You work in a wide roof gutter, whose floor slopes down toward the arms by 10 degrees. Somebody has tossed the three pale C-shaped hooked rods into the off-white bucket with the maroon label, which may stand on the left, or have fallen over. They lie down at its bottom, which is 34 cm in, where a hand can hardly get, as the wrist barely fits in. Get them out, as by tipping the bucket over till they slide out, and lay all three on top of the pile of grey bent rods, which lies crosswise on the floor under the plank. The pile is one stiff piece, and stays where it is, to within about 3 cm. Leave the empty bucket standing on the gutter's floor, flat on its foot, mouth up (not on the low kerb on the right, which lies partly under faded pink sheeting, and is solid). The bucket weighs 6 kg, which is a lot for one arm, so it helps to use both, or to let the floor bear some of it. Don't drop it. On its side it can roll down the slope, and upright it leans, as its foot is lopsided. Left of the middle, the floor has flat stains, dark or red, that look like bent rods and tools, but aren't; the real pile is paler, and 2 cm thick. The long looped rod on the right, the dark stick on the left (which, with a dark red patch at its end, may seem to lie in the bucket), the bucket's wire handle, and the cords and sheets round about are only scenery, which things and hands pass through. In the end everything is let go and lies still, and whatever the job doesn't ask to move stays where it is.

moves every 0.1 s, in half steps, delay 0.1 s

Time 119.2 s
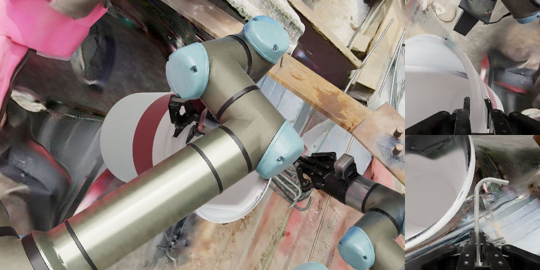C568 R555769345435549559572513568006 L488717339455588485412459523021

R496526511488496497495
R493532513486494498495
R496532514486494498495
R494530512488496497495
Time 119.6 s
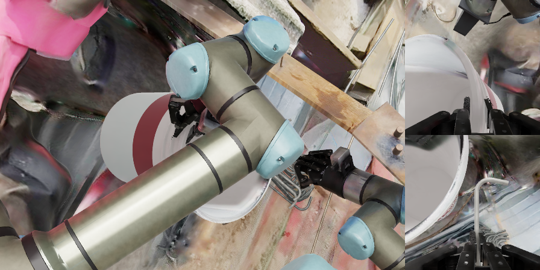C568 R554774347434554552570518569006 L488717339455588485412459523021

R494530512486496496495
R492530512485494494495
R492530512485494494495
R492532512487494493495
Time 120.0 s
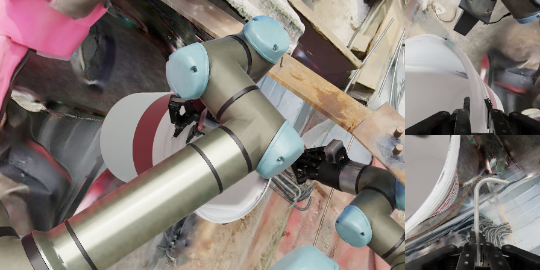C568 R553779349435561545568521570006 L488717339455588485412459523021

R493532513487494493495
R495522509491494495495
R493522508491496495495
R492524509489496493495
